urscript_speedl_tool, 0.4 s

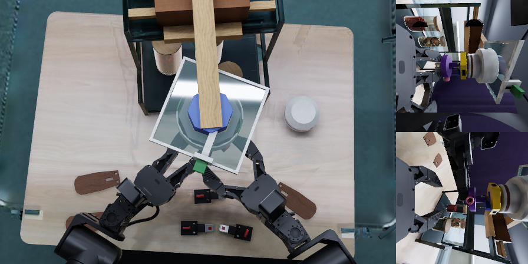R 37 1086 182, -66 21 72, 74 0 67, 80. L 15 997 195, 70 -5 71, 71 1 -70, 25. Camera 1206, 0 98 20, 100 0 0

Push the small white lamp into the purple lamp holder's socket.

speedl(in_tool([0.000, 0.000, 0.000, 0.00, 0.00, 0.00]), a=5) # right
rq_move(65) # right
speedl(in_tool([0.001, 0.000, -0.001, 0.00, 0.00, 0.00]), a=5) # left
rq_move(227) # left
